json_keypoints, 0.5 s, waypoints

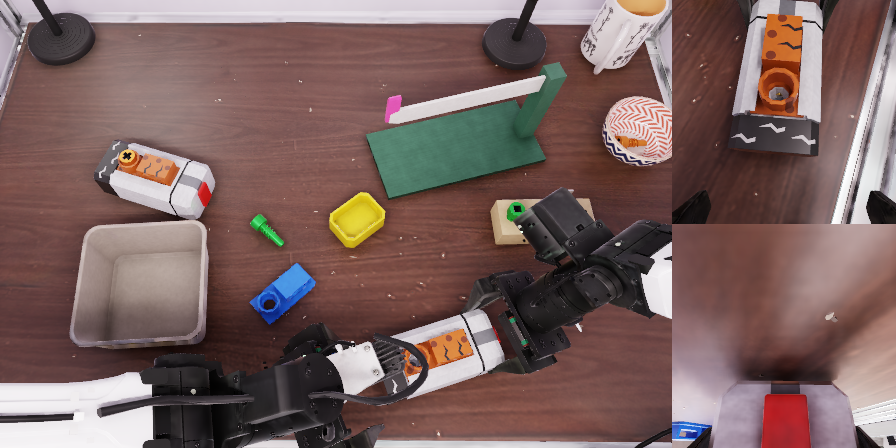R 162 -192 40, -19 48 -86, -93 -36 0, 75. L 95 -26 82, 23 -65 -73, -93 -38 4, 94. Camera 3 0 723, 43 0 -90, 0 -100 0
{"right": {"points": [184.5, -249.8, 142.8, 206.4, -174.7, 40.2, 118.0, -208.8, 40.2]}, "left": {"points": [67.3, 51.2, 169.2, 43.0, -47.9, 84.2, 148.0, -5.0, 80.0]}}

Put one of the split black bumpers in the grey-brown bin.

{"right": {"points": [181.9, -253.9, 137.3, 183.1, -183.9, 36.2, 133.3, -203.6, 36.2]}, "left": {"points": [63.8, 50.1, 163.8, 40.5, -49.0, 78.6, 146.5, -7.8, 77.6]}}
